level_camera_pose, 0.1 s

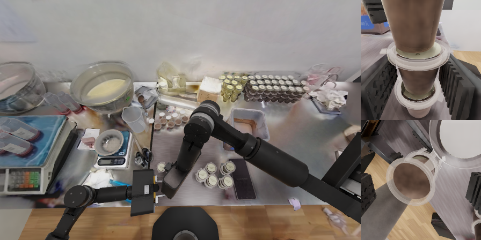R -10 524 56, -17 95 -25, 56 31 77, 79. L -31 575 47, 98 17 11, 12 0 -99, 36. Camera 631, 1 85 52, 100 -1 0
R497631264483595475556531577079 L492644262598517511512500401036

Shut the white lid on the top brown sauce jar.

R497631266475589462550545574080 L492644262598517511512500401025
